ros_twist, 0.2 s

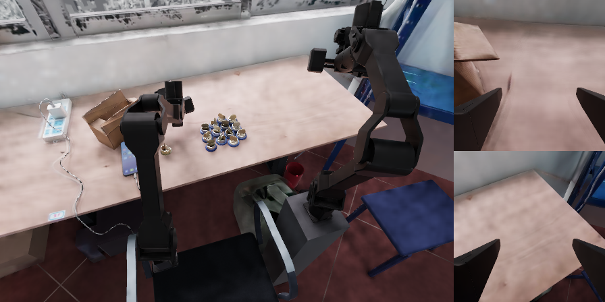R 315 -386 270, 68 -32 -66, -44 -90 -2, 86. L 550 150 45, 81 19 -55, 22 -98 -2, 86. Camera -214 121 658, 61 -18 -77, -29 -96 0

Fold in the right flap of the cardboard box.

right_twist: {linear: {x: 0.000, y: 0.000, z: 0.000}, angular: {x: 0.00, y: 0.00, z: 0.00}}
right_gripper: {position: 0.086}
left_twist: {linear: {x: 0.071, y: 0.043, z: 0.002}, angular: {x: 0.00, y: 0.01, z: 0.10}}
left_gripper: {position: 0.086}
